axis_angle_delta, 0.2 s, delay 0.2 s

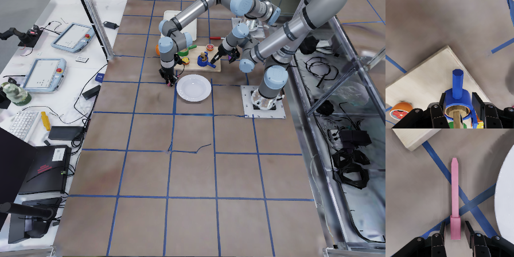R 591 253 16, 0 -1 -100, -82 58 0, 31. L 303 106 86, 35 -25 -90, 58 82 0, 41. Camera 462 1122 1000, -2 -48 -88, -100 -1 3

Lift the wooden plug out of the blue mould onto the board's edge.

right position: -2.9 -2.6 5.3; rotation: 0.62 -0.79 -0.01 0.1; gripper: 4.8
left gripper: 4.2
